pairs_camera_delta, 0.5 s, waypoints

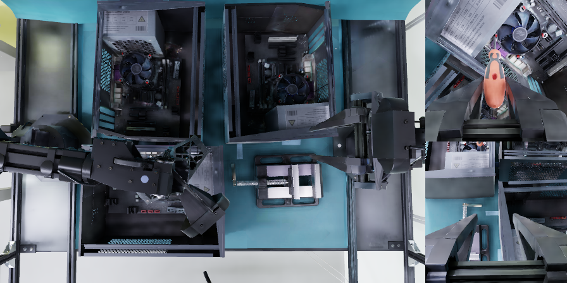R 192 2 476, -72 4 69, -1 -100 5, 42. L -81 52 582, -4 1 100, -76 65 -3, 22. Camera 830, 2 -5 -100

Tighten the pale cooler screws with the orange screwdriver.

R: position x=+0 y=+0 z=+0 rotation rx=+0.0 ry=+0.1 rz=-0.1 grip=+1 | L: position x=-8 y=+32 z=-21 rotation rx=-1.7 ry=+2.9 rz=-15.6 grip=-22
